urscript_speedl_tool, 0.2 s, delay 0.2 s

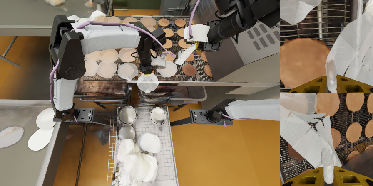R 255 326 352, -5 88 48, 6 -47 88, 8. L 47 494 326, 19 98 -1, 0 -1 -100, 8. Camera 926, 0 93 36, 100 0 0

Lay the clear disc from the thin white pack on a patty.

speedl(in_tool([0.000, 0.000, 0.000, 0.00, 0.00, 0.00]), a=5) # right
rq_move(255) # right
speedl(in_tool([-0.009, -0.129, 0.049, 0.00, 0.02, 0.00]), a=5) # left
rq_move(255) # left
